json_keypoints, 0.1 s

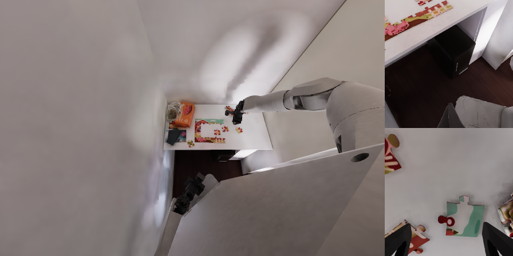R 369 -603 50, -2 1 -100, 61 -79 -2, 65. L 201 -66 181, 20 -75 -63, -97 -25 -1, 0. Base. Head -38 65. Camera 183 7 983, 34 -27 -90, -62 -79 0
{"right": {"points": [371.4, -603.7, 170.2, 343.3, -569.3, 50.9, 395.3, -636.8, 49.6]}, "left": {"points": [176.9, 24.1, 256.6, 190.9, -68.8, 181.4, 210.2, -63.9, 181.5]}, "base": [0.0, 0.0, 0.000], "head": [-0.668, 1.132]}

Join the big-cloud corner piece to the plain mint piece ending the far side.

{"right": {"points": [375.5, -612.4, 163.1, 347.8, -577.7, 43.6, 399.3, -646.3, 42.6]}, "left": {"points": [176.8, 24.1, 256.8, 190.9, -68.9, 181.6, 210.2, -64.0, 181.7]}, "base": [0.2, -0.1, 0.000], "head": [-0.668, 1.130]}
